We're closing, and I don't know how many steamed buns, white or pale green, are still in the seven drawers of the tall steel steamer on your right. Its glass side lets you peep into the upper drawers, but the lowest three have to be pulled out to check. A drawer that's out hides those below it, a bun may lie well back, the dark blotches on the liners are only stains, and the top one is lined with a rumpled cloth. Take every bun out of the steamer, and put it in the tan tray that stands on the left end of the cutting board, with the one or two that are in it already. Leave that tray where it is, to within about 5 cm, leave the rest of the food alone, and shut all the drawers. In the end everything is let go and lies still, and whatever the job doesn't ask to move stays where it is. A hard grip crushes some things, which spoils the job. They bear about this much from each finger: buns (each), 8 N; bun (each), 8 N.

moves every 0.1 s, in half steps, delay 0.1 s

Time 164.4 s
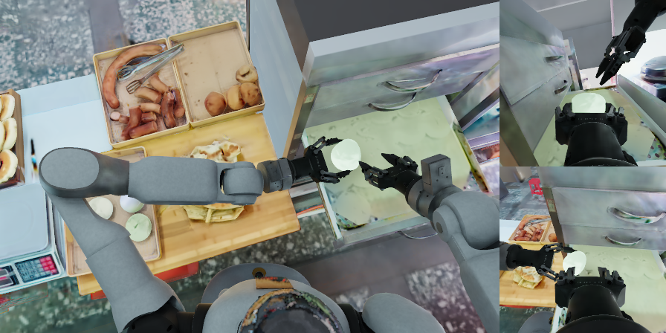C573 R570703322478574563595500533051e599615191 L563715329592521532529516406074e407666299

R504504500500500500460 L438500469490500497500
R526504491500496500471 L437500475492498496500
R553508479498494500486e503512480 L434500474492500498500
R563504477498494502500e497510478 L435502478492498498500
R567504476500494500500 L435504484494496498500
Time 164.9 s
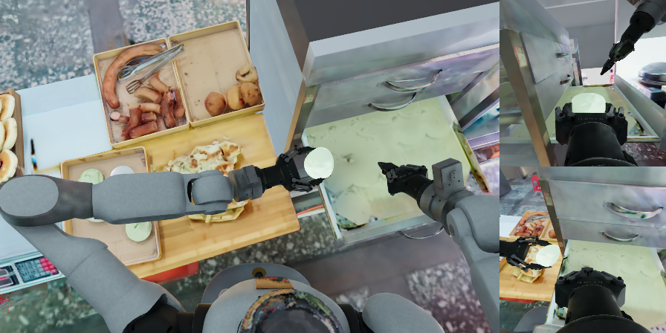C573 R577705319477576561593499536000e597616189 L545715324592522532531508405074e390669284

R567504476500494500500 L435508486494498498500
R563502477498494502500e495504490 L435508490494498498500
R565502476498494502500e490498497 L434510496494496498500
R573504474498496500500 L434510500496496498500
R569504474498496500500 L434510504496494500500
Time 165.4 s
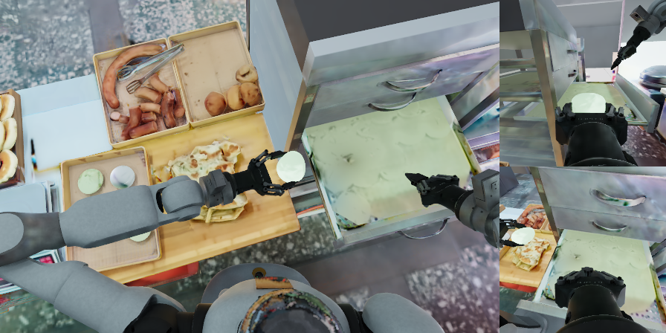C573 R594708313473577558591500542000e600619186 L528718322591522534535502406074e377674266

R565502472500494500500 L436512507496494500500
R566504468500492500500 L436514509498494500500
R564504466498494500500 L437516515498494500500
R560502459498496500500 L437516519498494500500
R553502449498496498500 L435518524498492502500
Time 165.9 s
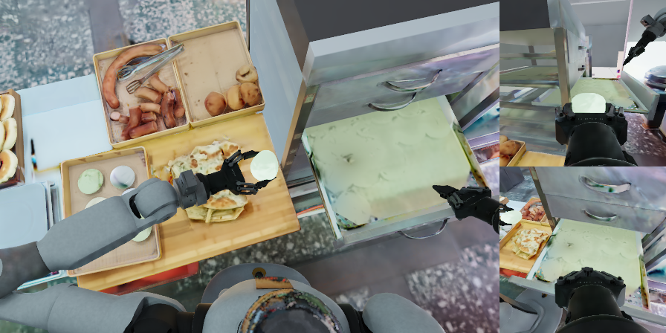C573 R610710305470578555588500547000e603622184 L511721325589523538539500408074e370681247

R549504447498496500500 L437520523498492502500
R537502438 L437518523500492502500
R524502427 L435520524500492502500
R516502423 L437518521498492500500
R504522434500504500500e459518454 L435520520498492502500
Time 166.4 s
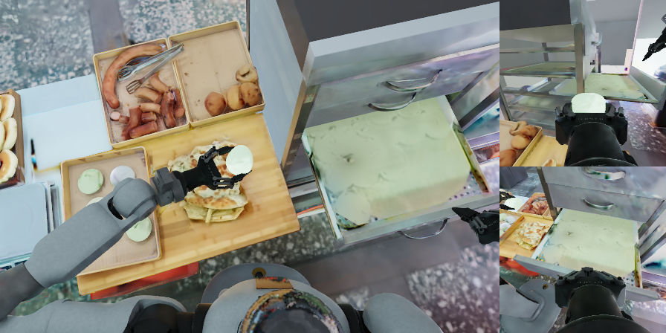C573 R619712291469579554587500549000e600625178 L495726331586525544546500411074e368687234

R499540442500510500500e462520456 L433522518498492502500
R489546447500510500500 L437520515498492502500
R486554459500514500500 L437524511498492502500
R482564473500516502500 L434524508498492502500
R479566477498514502500 L434524506498490502500
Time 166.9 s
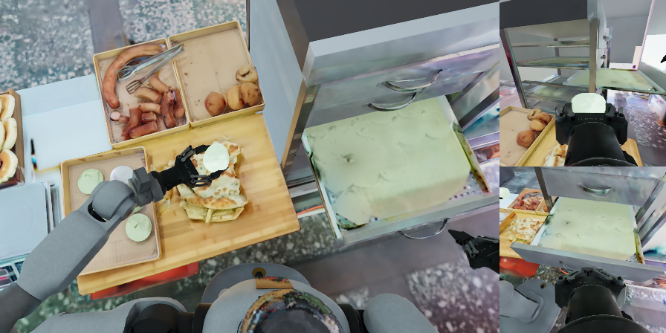C573 R620724281476579557592499540000e594629169 L478732334582528550552500414074e368691222

R478554499498512502500 L434524502498490502500
R475546519500508502500 L434528496496492502500
R473542527500504504500e539510512 L436526497496490504500
R477524519 L438526493496490504500
R483506517 L437526487496492502500
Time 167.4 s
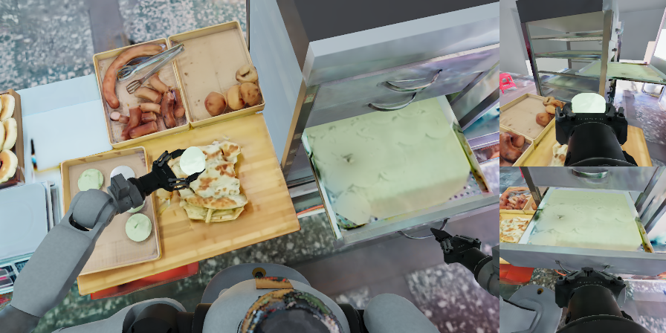C573 R616737285481579559595499531000e599632170 L461739334577531556559499419074e370696210

R491498515 L437528487496490502500
R489498521 L437528485496490504500
R488496529 L441530479494490504500
R486494531 L441528479494490504500
R482494545 L445528475496490504500
